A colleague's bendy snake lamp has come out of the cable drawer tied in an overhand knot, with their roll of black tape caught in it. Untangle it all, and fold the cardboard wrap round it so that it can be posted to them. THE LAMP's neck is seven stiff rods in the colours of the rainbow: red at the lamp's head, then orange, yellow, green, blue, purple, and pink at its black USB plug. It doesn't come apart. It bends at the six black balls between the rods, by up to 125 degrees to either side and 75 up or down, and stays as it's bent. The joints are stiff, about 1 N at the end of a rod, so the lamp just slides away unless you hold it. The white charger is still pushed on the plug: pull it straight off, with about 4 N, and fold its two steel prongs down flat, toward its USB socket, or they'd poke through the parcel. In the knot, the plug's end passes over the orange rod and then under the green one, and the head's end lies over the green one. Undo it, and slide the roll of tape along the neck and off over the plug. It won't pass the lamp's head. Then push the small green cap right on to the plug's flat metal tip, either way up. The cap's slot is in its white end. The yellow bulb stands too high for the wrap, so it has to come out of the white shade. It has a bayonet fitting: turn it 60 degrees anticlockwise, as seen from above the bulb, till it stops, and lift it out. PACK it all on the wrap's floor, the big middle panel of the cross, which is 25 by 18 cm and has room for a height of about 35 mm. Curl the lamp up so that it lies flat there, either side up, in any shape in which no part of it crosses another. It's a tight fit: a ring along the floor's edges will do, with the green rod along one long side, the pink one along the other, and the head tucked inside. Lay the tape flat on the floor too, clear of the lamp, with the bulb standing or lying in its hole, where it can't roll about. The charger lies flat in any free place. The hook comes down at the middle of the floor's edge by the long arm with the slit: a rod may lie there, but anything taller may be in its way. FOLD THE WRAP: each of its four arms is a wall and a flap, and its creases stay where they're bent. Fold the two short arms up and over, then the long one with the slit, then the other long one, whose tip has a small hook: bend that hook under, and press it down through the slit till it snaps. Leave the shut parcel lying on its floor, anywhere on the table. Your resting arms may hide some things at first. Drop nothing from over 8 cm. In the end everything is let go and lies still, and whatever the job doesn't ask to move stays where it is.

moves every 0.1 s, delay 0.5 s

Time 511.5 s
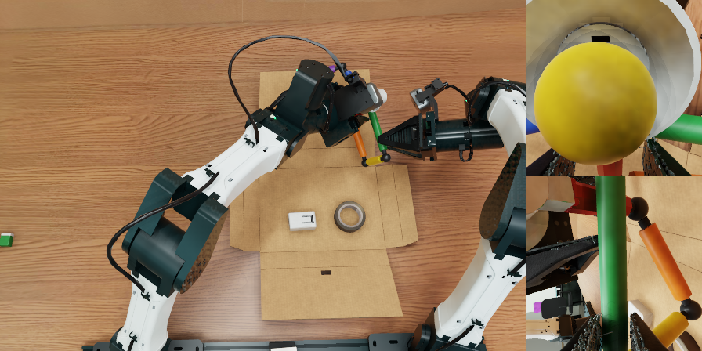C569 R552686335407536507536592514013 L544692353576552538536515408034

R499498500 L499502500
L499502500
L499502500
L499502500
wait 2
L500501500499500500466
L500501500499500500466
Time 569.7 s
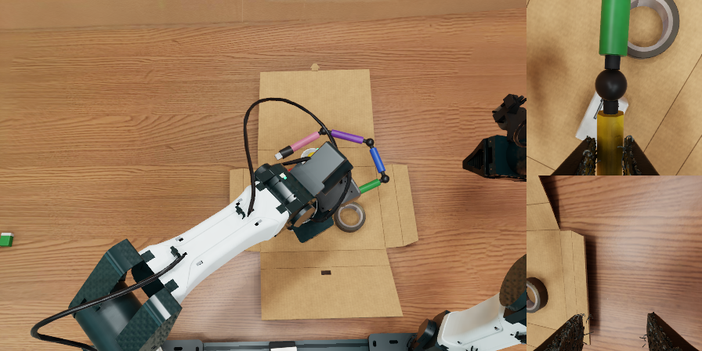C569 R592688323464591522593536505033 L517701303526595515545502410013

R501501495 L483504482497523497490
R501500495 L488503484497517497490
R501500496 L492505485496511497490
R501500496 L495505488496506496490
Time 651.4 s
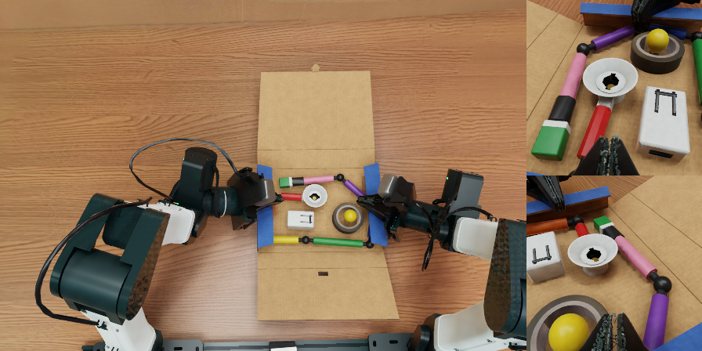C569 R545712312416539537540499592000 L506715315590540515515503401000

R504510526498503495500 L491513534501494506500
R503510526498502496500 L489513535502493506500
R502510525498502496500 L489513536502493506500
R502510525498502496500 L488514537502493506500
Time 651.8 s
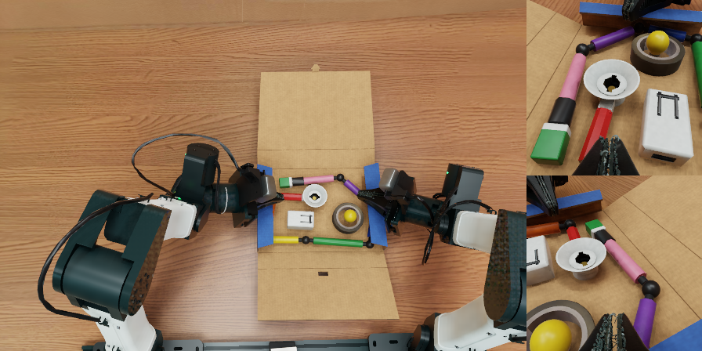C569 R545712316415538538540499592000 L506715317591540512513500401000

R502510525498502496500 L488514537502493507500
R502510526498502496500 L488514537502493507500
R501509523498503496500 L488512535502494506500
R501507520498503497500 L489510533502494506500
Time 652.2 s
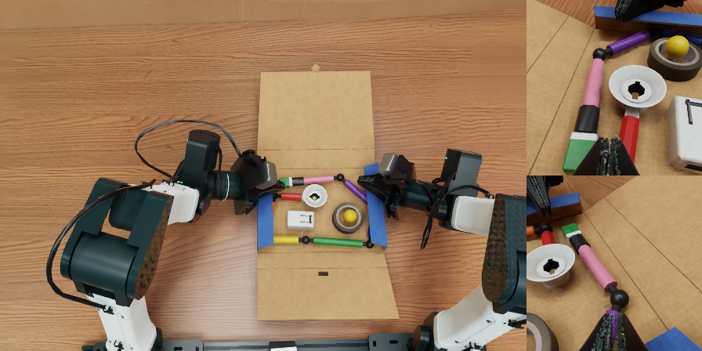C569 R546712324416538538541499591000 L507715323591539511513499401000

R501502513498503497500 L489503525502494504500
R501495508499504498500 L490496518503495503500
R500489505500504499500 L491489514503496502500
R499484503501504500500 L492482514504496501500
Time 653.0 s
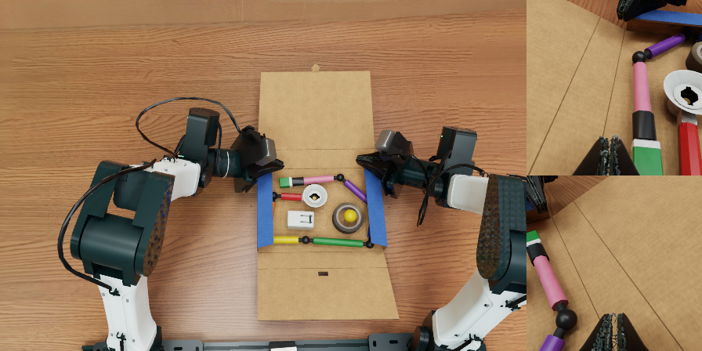C569 R546712334418540540543499590000 L506715333591540512514498401000

R496494496 L496476511506498498500
R497495496 L496479511506498498500
R497495497 L496480510506498499500
R497495498 L496479510506498499500
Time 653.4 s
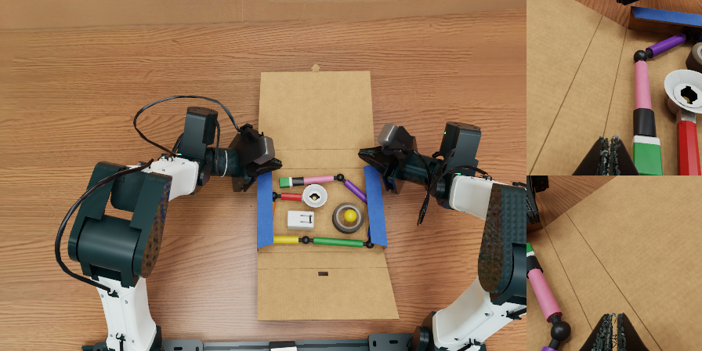C569 R546708336419540544546497589000 L505714334591541512515496401000

R497495498 L496480510506498499500
R497495498 L496480510506498499500
R497495498 L496480510506498499500
R497495498 L496481510506498499500
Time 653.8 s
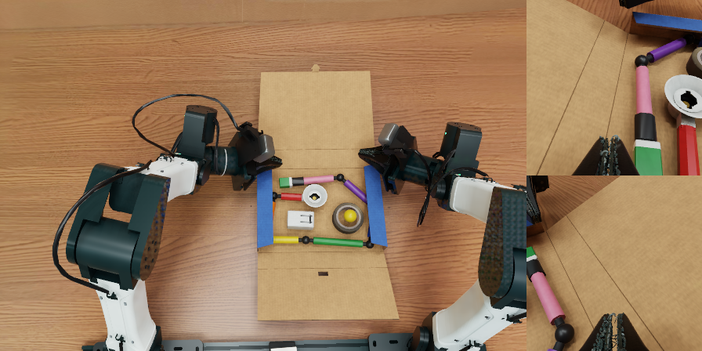C569 R546707336419540544547499588000 L505713334591540513515497401000

R497495498 L496480510506498499500
R498496498 L496480510506498499500
R499498498 L496481510506498499500
L496481510506498499500
L496481510506498499500
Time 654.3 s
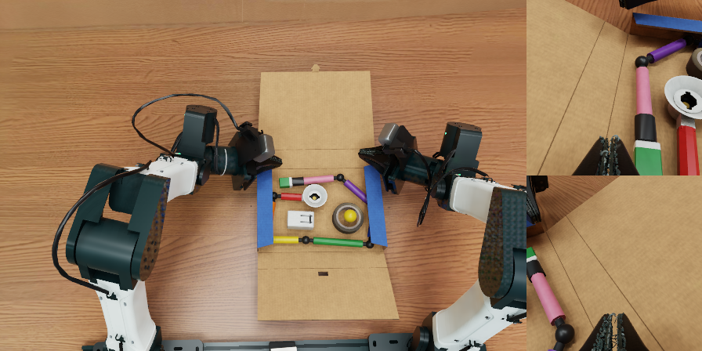C569 R546707336419540544547499588000 L505713334591540513515497401000

L496481510506498499500
L496481510506499499500
L497483509505499499500
L498489507504499499500
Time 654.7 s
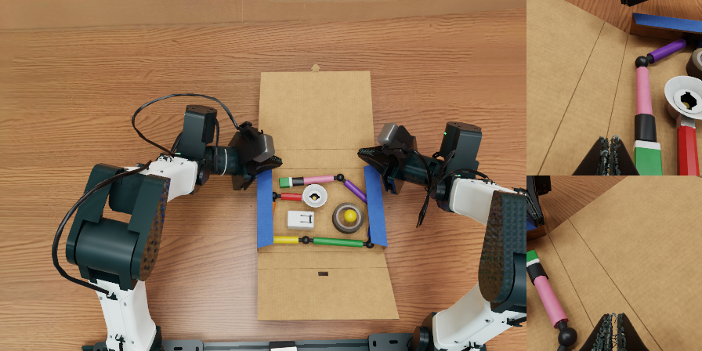C569 R545706335419539544547498588000 L505713334591540513515497401000

L499491506503500499500
L499492506503500499500
L499492506503500499500
L500492506503500499500
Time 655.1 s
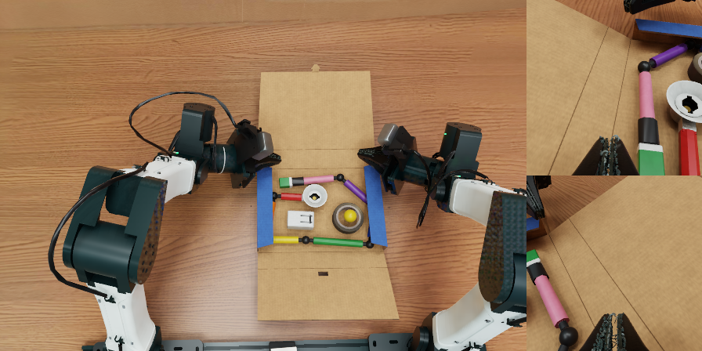C569 R545706335419539544547498588000 L505710335591539514516499401000

L500492506503500499500
L500491506503500499500
L500492506503500499500
L500492506503500499500
R512496497502500500500 L491495494503500500500
R524492493504500500500 L482499482503501501500
R529489492506499500500 L478501475502501502500
R532492487506498499500 L476500475503502501500
R530496481505497499500 L474497477504502501500
R532497479507496498500 L471495477505502500500
R525494489511496498500 L479494484506503499500
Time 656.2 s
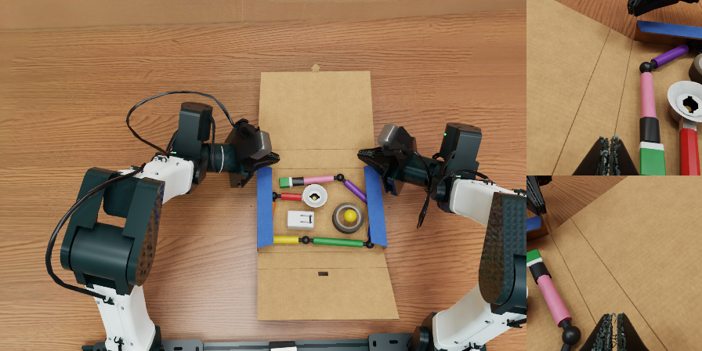C569 R546706334419540544547499588000 L503710334590540515517499402000

R524495489514495496500 L482498483507503499500
R522499485511496497500 L482503481506503499500
R524503483510497497500 L481505479505503499500
R517508488511497497500 L488508482505503499500
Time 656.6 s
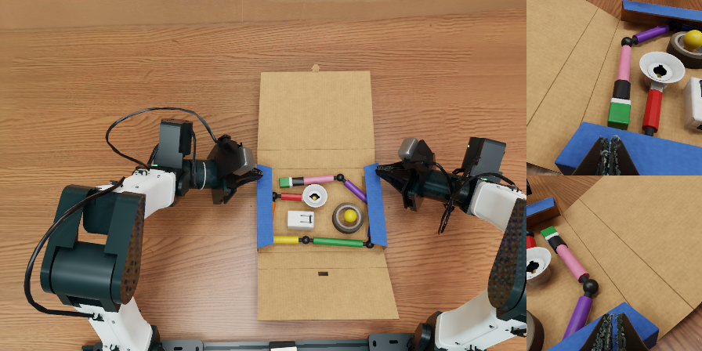C569 R555708325420543541549509587000 L494711326589543516519496402000

R511513493510497497500 L496509485506503499500
R506515493507498499500 L500510487504503499500
R503516491503499501500 L501509490503502498500
R503514492 L501508492502502498500
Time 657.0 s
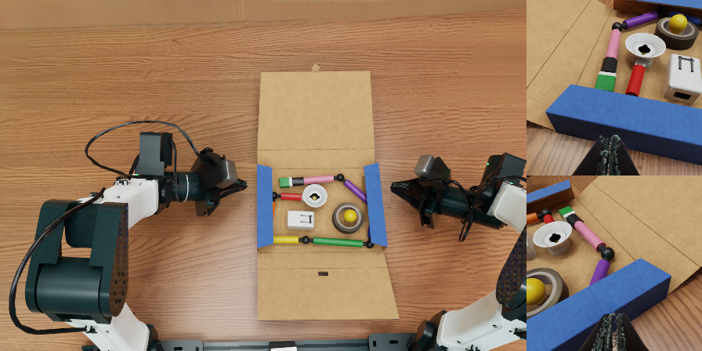C569 R562708317419544540547507588000 L487712320589543517520498402000

R500511495 L503508493
R498509496 L506508494
R496509497499501503500 L508509494
R494508497498501504500 L509511492496501499500
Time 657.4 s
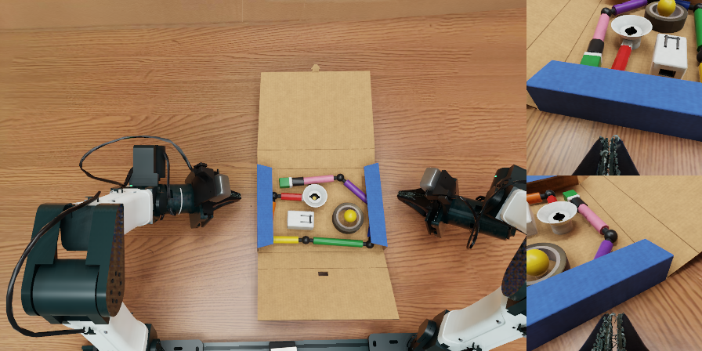C569 R565712314420544541545498589000 L485715316589543517518501402000

R493507497497501504500 L511512491495501499500
R493506496496501505500 L509511492495501499500
R495504497496501505500 L506511493494501500500
R497502498497501504500 L503511493495501500500
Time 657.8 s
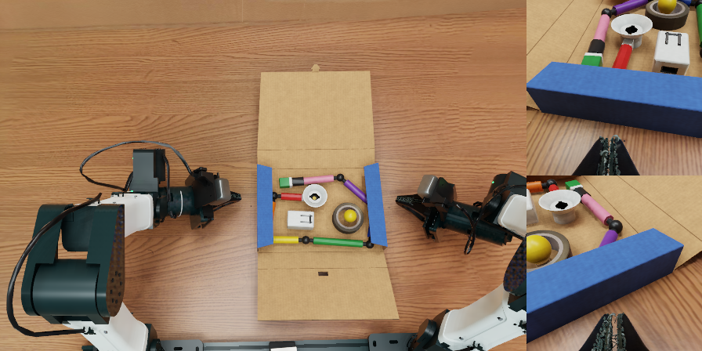C569 R565714313421544542544495590000 L485716316589542519518506402000

R498502498498500504500 L503510494496501500500
R498502498498500504500 L503510494496501500500
R498501499499500503500 L503509494496501500500
R498501499499500503500 L503509494496501500500
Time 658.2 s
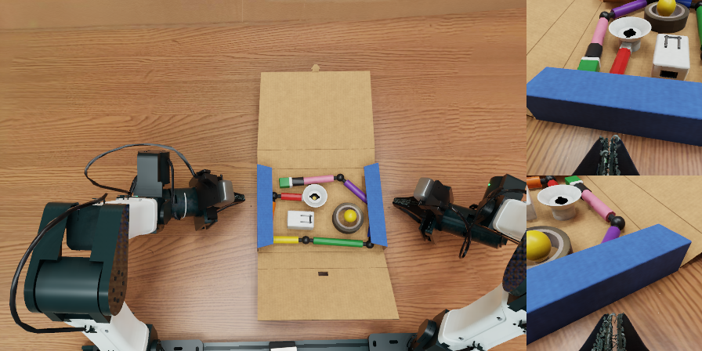C569 R564716313421544542545494589000 L487716316589541519518506402000

R498501498498500504500 L503509494497501500500
R498501498499500503500 L503509494497501500500
R498501499499500503500 L503509494497501500500
R498502498498500504500 L503509494496502500500
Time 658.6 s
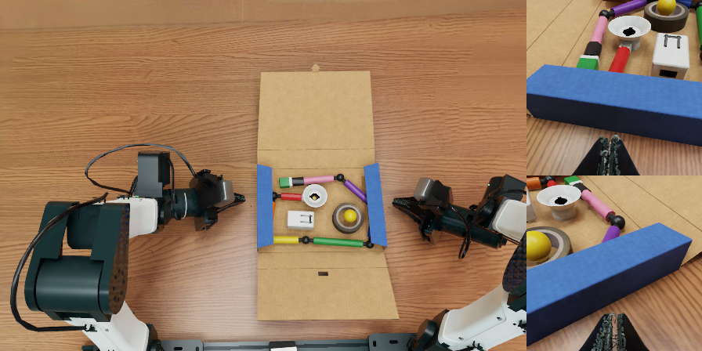C569 R564716312421544542545495589000 L487717316589541519519505402000

R498501499498500503500 L503508494496502500500
R498501499499500503500 L503508495497502500500
R498501499499500503500 L504507497
R498501499499500503500 L504507497
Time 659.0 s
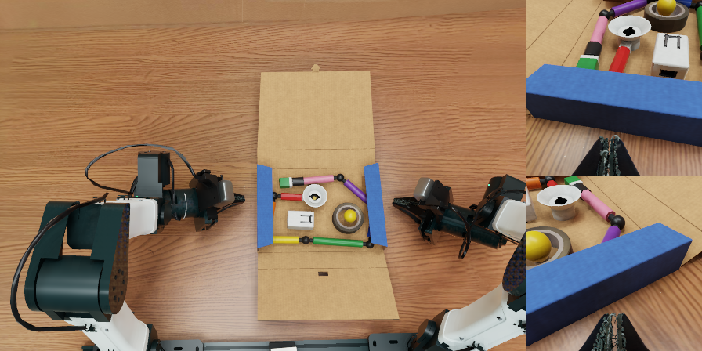C569 R564716312421544542545495589000 L487717316589541519519505402000

R498501499499500503500 L503507497
R498501499499500503500 L503506497
R498501499499500503500 L504506497
R498501499498500503500 L504506497
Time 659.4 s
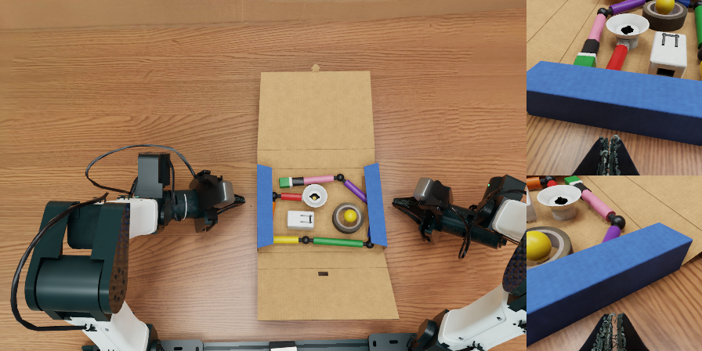C569 R563716312421544542545495589000 L487717315589541519519504402000

R498501499499500503500 L503506497
R498501499499500503500 L503506497
R498501499499500503500 L504506497
R498502499499500503500 L504506497
R498502499498500503500 L504506497
R498502498498500503500 L503506497
R498501499499500503500 L504506497
R498501499499500503500 L503505498
R498501499499500503500 L503504498
R498501499498500503500 L503503498
R498502499498500503500 L503503498
R499501499 L503503498
L502503498
L502503498
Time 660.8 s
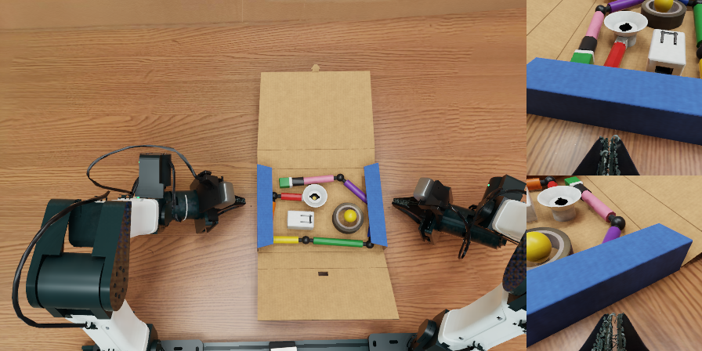C569 R563716312421544542545495589000 L487718315589541518519503402000

L502503499
R496501500499500503500 L504504498
R492501499498499503500 L505505497
R491499500498499503500 L508507496498502500500
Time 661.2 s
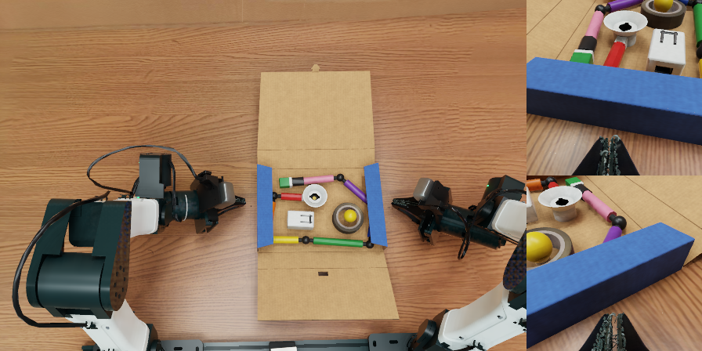C569 R563716312420543542545497589000 L487718315589541518518503402000

R491498501 L510510495496502501500
R491497502500500502500 L514509493495503500500
R489495501 L516507494496503498500
R487492499500500505500 L516503492496504497500
R486489497500499506500 L514501489495505496500
R487489496500498507500 L512500488496505496500
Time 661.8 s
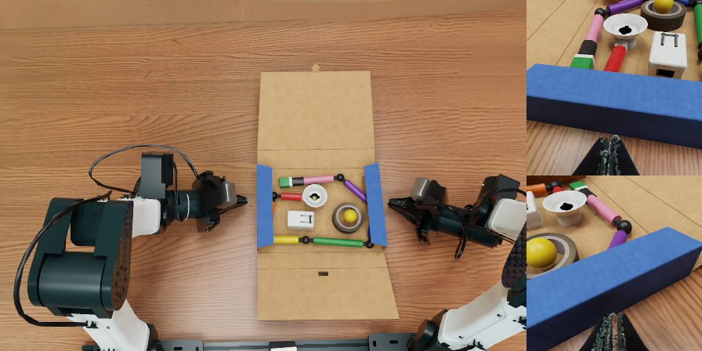C569 R561716312419542541544499590000 L488718315590541517517504402000

R485488495501497507500 L514499487497506495500
R488488501502496506500 L513496494499506495500
R491489506503496505500 L513492501501506495500
R492490511504496504500 L511492506501506496500
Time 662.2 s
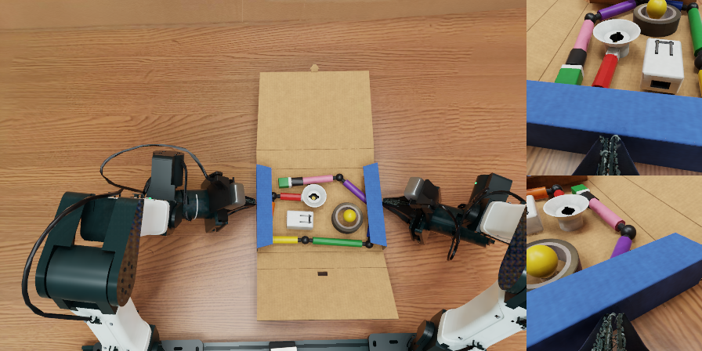C569 R558717313418541541544499590000 L492719315590540515515504401000

R492492514502497503500 L509492511502505496500
R491493517501497504500 L509492516502505496500
R490493521501497504500 L508493520502505495500
R489493524500497505500 L508493523503505495500
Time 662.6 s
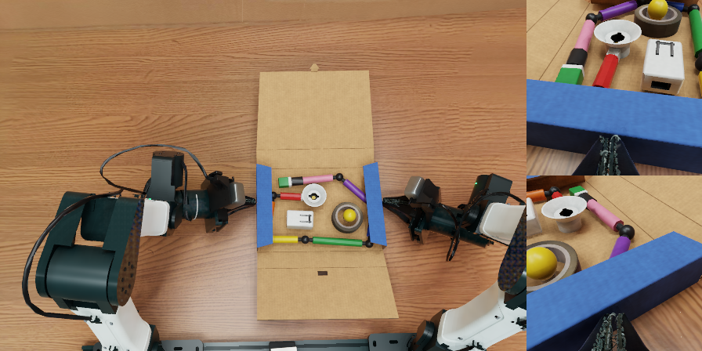C569 R558717313419541541545500589000 L492719315590540516515503401000

R488493524500497505500 L507493523503505495500
R489494524499497505500 L507493522502506496500
R489494524499497505500 L507493522502506496500
R489494524499497504500 L508494522504505496500
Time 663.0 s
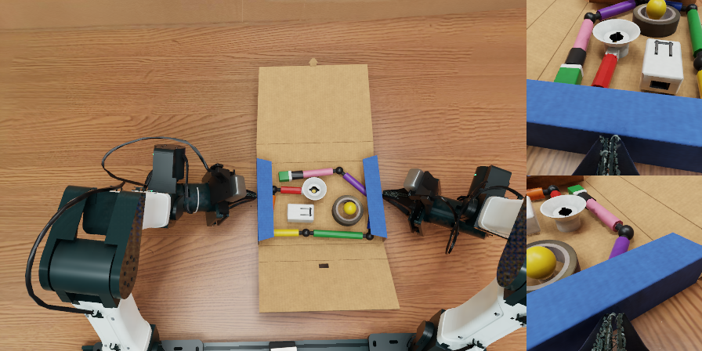C569 R559717318419541542545498589000 L492718319590540515516502401000

R489494522499498504500 L508494520504505496500
R490495515500498504500 L508495513502505496500
R490495513499497504500 L508495511502505496500
R489495512499497503500 L508495510502505496500
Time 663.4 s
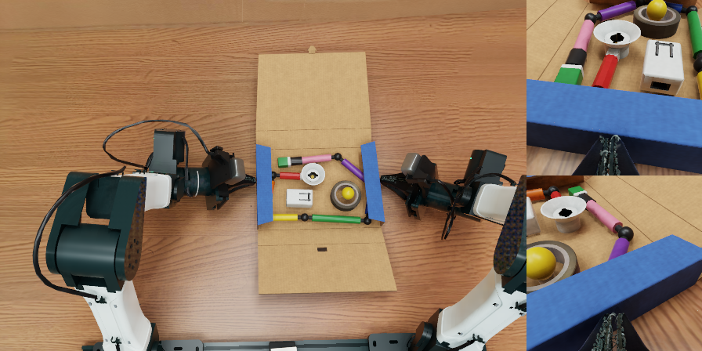C569 R558717326419541542545498589000 L492718327590540515515501401000

R489495510500497503500 L508495508502505496500
R490495507501497503500 L508495506502505496500
R490495507501496503500 L508495504502505496500
R490495505501496503500 L509496501502504496500
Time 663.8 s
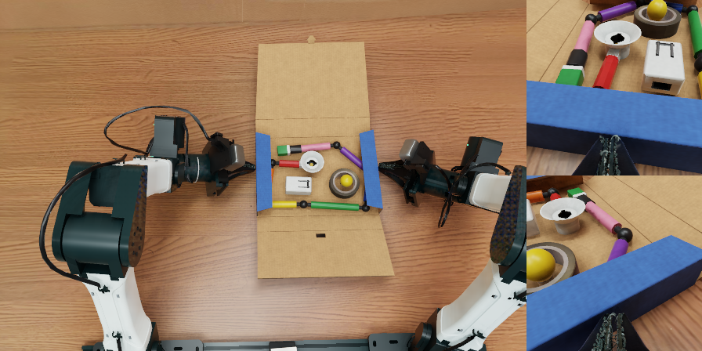C569 R558716332419540542545499589000 L492718334591540515515503401000

R490496502501496503500 L509497499501504496500
R490496500501496503500 L509498497501504496500
R490496500501496503500 L509498496500504496500
R490496497501497503500 L509499494499504497500
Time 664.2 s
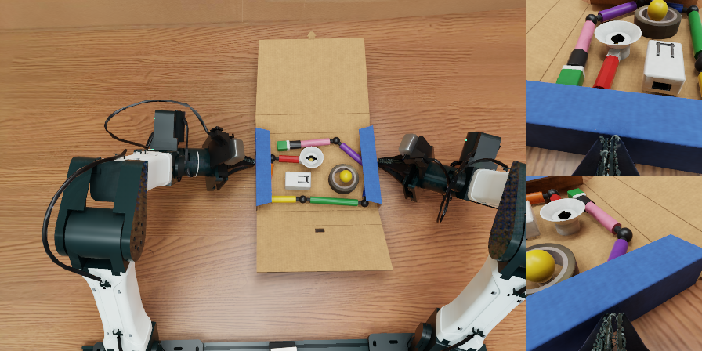C569 R558716335419540542546500589000 L491718336591540515515503401000

R491496494501497503500 L508499491498504497500
R491496491501497503500 L508500489497503498500
R491496490500497503500 L508500490497503498500
R491496491500497503500 L508500490497503498500
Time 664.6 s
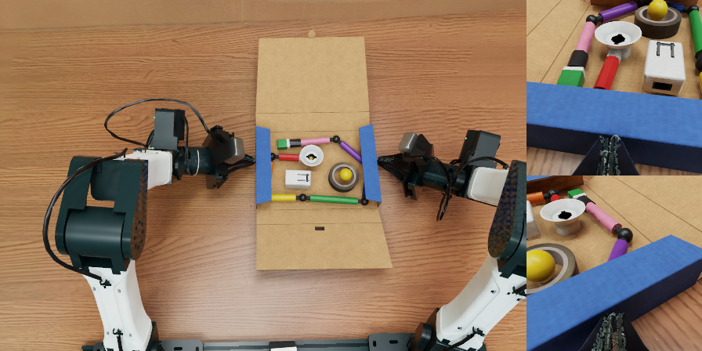C569 R558716335418540542546500589000 L491718337591540515515504401000

R491495491500497503500 L508500490497503498500
R491495492500497503500 L508500490497503498500
R491495492500497503500 L508500490498503498500
R491495492500497503500 L508500490498503498500
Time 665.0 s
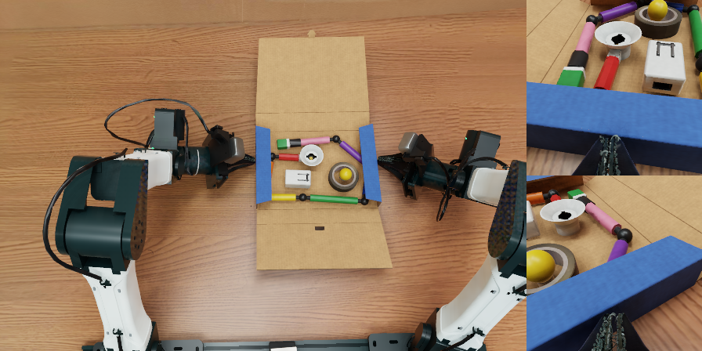C569 R558716335419540542546499589000 L491718337591540515515504401000

R491495492500497503500 L508500490498503498500
R491495492500497503500 L508500490498503498500
R498497499501497501500 L503497497500502499500
R504499507501497499500 L498493504502501500500
R511492513505498496500 L494492506
R517486517509499493500 L490490510504500500500
R521475514509500494500 L482488503505500500500
R523466510507501494500 L474487494503499499500
R513461509505502494500 L476486481504501499500
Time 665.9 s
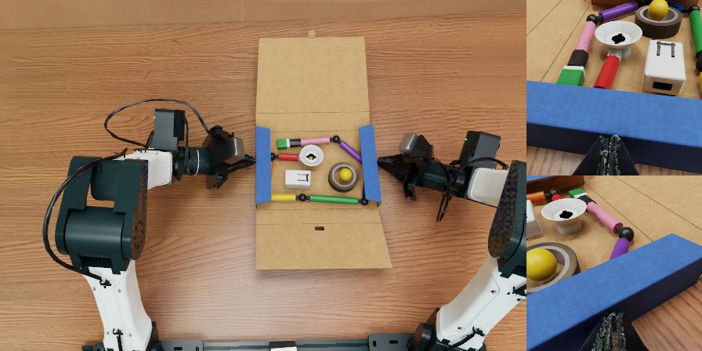C569 R558716335418540541546501589000 L491718337591540515515503401000

R500458510504501493500 L483485469506503499500
R493465509500501494500 L490489467506504499500
R486475508494502495500 L493493465506504499500
R481482508490503495500 L494494462506504499500
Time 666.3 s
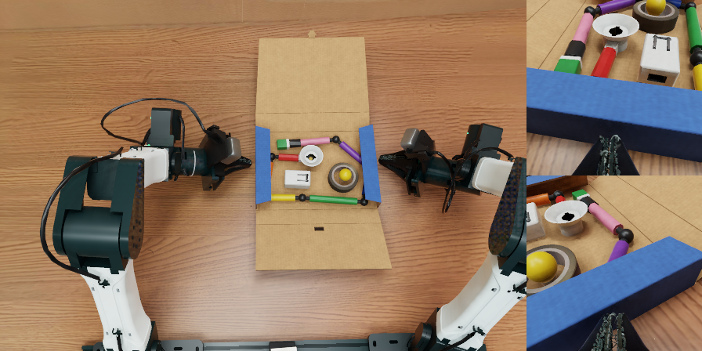C569 R559715335417541538543505590000 L488719336590542514516498401000

R479484507488503494500 L495495460505504499500
R479483510488504494500 L496494460505504499500
R479483512488505493500 L496494460505505498500
R478483513488506493500 L496495459505505498500
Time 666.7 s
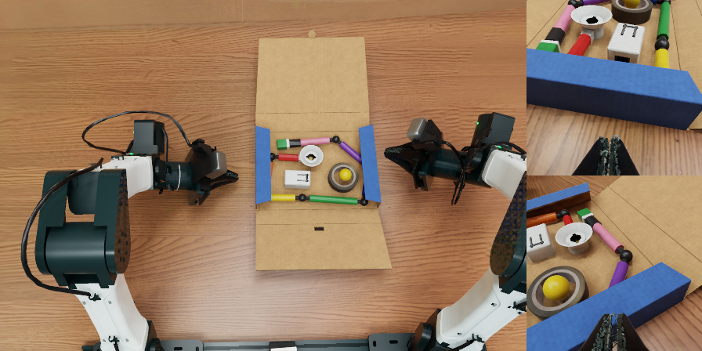C569 R558705335418544537543506590000 L483717326590542513515498401000

R476482514488507492500 L497496460507505498500
R475481515488508492500 L498496459507504498500
R477481515489508492500 L499496461506504498500
R474481516489509491500 L504499466505503498500
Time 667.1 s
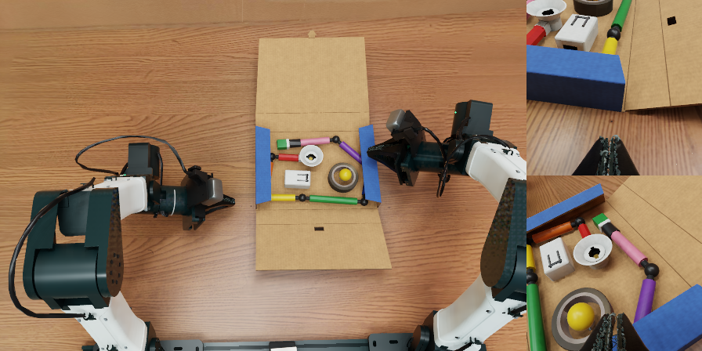C569 R549703335418551528542519588000 L482717312590543509511498401000

R470483517488510490500 L508502470505503498500
R475486516490510491500 L508502476503502498500
R475491517489511490500 L511502483500502499500
R474496517487513489500 L514504489
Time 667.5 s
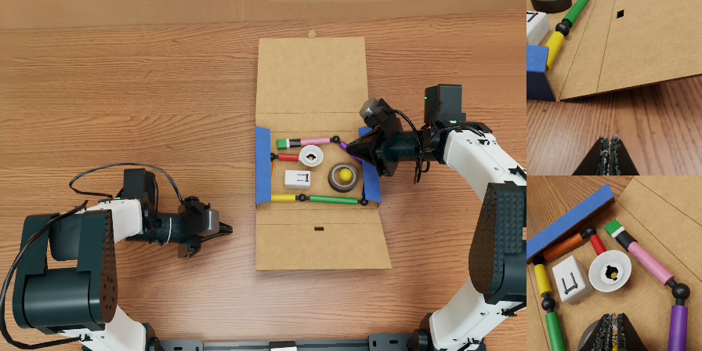C569 R538701336422559520545532583000 L481717298590543506507499400000

R474498517489512490500 L513504491
R472498516490513490500 L510504492494500500500
R471498517489514489500 L507503495495500501500
R471498517491513489500 L506503497496500501500
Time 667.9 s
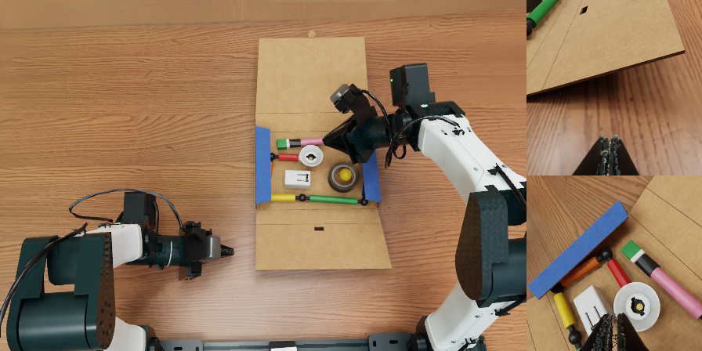C569 R526695338427566515551539576000 L482719289590543506505504400000

R469500518492514489500 L504503497497500501500
R469502519493515488500 L502502496
R473502518494515489500 L501502496
R475507517495514490500 L501502496
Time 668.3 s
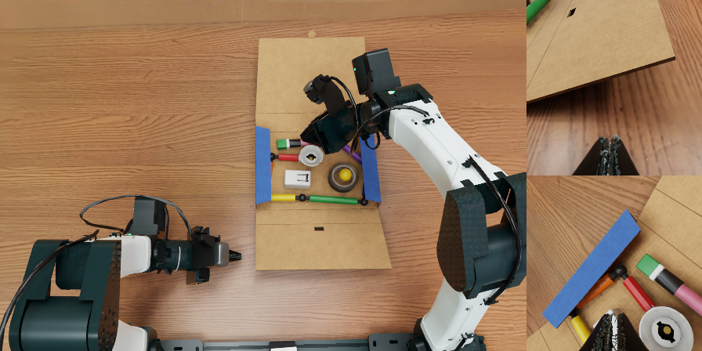C569 R515695339434574509560545566000 L486720288590543505503505400000

R478511518496514490500 L501502496
R488518516498511492500 L501501496
R497523513500508493500 L501501497
R505520512501506494500 L501501497
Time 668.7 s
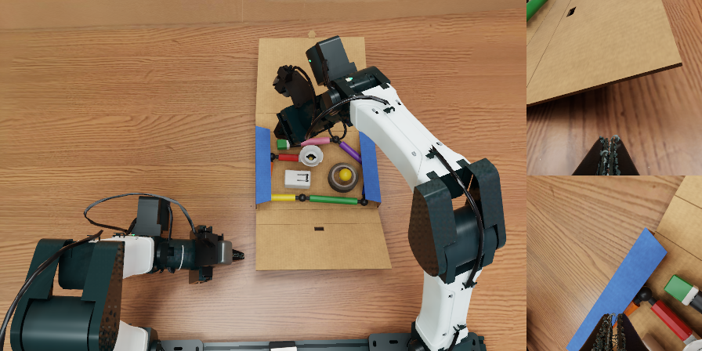C569 R502695342442581505570546555000 L487720288590543505503504400000

R508520510501504494500 L501501497
R508520507501503494500 L501501497
R509520506501503494500 L501501497
R509519504501503494500 L501501497
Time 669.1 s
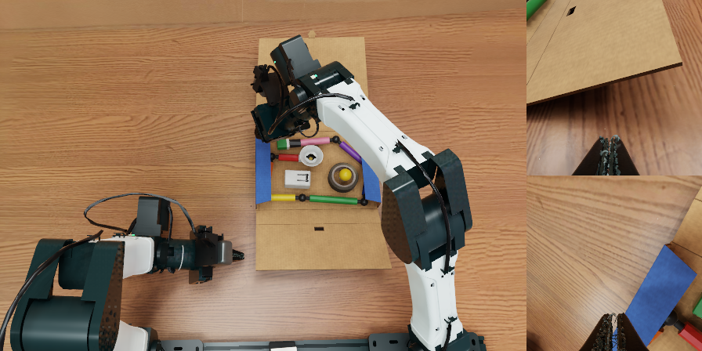C569 R493700343448585504577545545000 L487720288590543505504503400000

R509519504501503494500 L501501497
R510519504501502494500 L500501498
R510519503501502494500
R509518504501502494500
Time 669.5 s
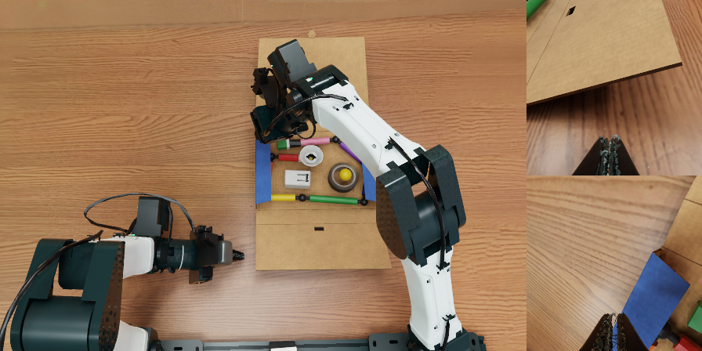C569 R493704345450587505579543543000 L487720288590543505503503400000

R509517504501502494500
R509515504501502495500
R509515504501502495500
R509516504501502495500
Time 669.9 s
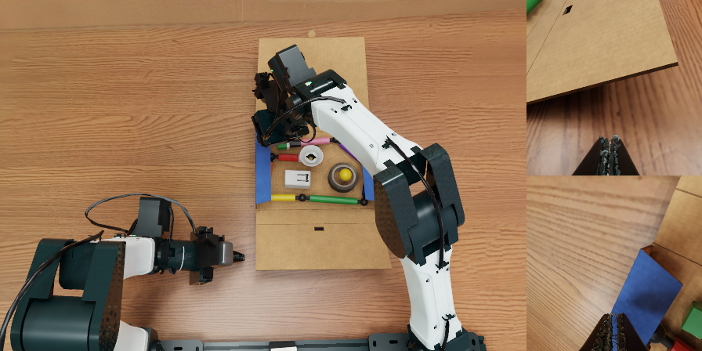C569 R494708344452588505581542541000 L487721287590544504503503400000

R509516504501502494500
R509516504501502494500
R509515504501502494500
R509515504500502495500
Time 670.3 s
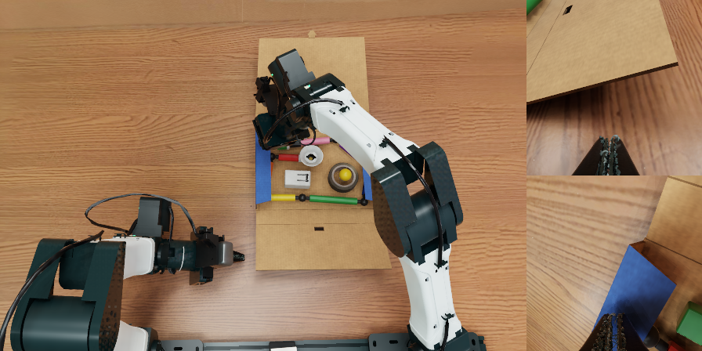C569 R495711344454589504582541541000 L487721287590544504503503400000

R509515503500502495500
R509515504500502495500
R509515504501502494500
R509515504501502494500
R509516504500502494500
R509515503500502494500
R509515504500502495500
R509515504501502495500
R509515504501502494500
R511518503500502493500
R512520502500502492500
R513522501499502492500
R514524500499502491500
R515524501499503491500
R514524500499502491500
R514524500499502491500
R514524500499502491500
R514524501499502491500
R514524501499502491500
R514523501499502491500
R514523501499502491500
R514523501499502491500 L502500500
R514523501499502491500 L504500499
R514523501499502491500 L508500499
R514523501499502491500 L512500499
R514523501499502491500 L516501498496499500500
R514523501499502491500 L519503497493498500500
R514523501499502491500 L519503497491497501500
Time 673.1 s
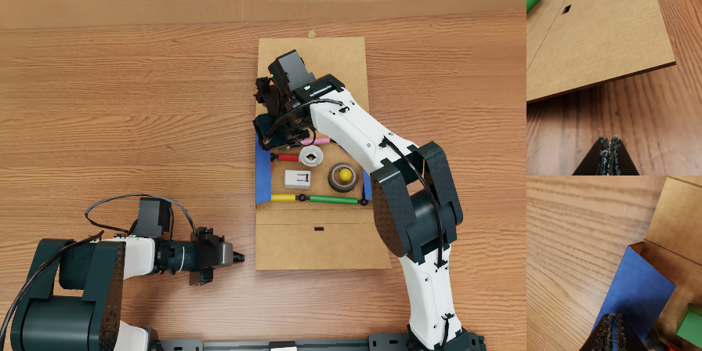C569 R495711344454588504582541541000 L487721287590544504503503400000

R514523501499502491500 L516504497490497501500
R514523501499502491500 L514496499494497500500
R514523501499502491500 L513489501500497498500
R514523501499502491500 L513483502504498496500
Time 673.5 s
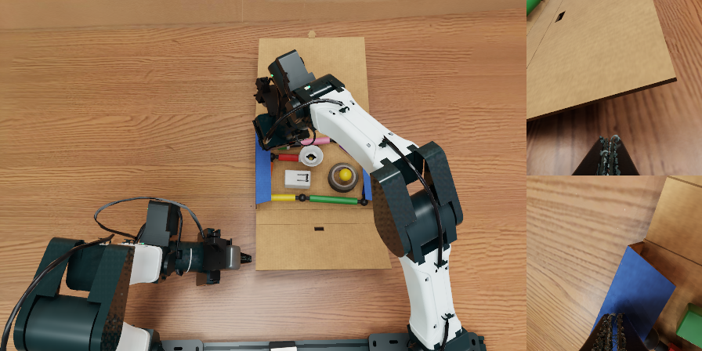C569 R495711344454588504582541541000 L491721287590543504501508400000

R514523500499502492500 L514478504505499495500
R513522500499502492500 L517470511507501493500
R513522500498502492500 L519464518510502492500
R512520500498502493500 L516468518509502493500
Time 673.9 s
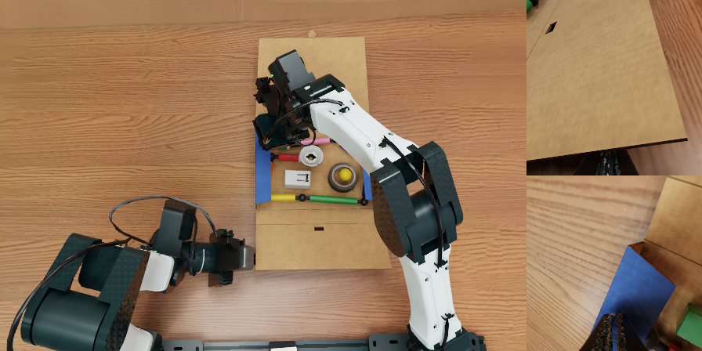C569 R495711344454589504582541541000 L497721286590543503501505400000

R511520500498502493500 L511467523510501493500
R511520499498502494500 L506466526511501493500
R511520499498502494500 L504466530511501493500
R510519499498502494500 L503468532511501493500
